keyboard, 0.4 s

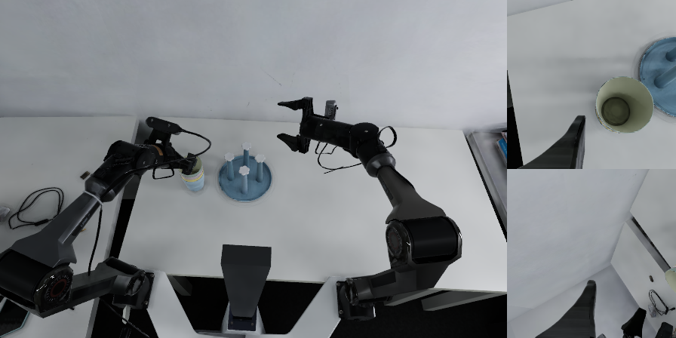R 91 601 525, -75 35 56, 3 87 -50, 81. L -194 675 456, 20 81 55, 94 1 -35, 94. Camera 900, 2 85 53, 100 -2 0

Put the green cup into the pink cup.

esc
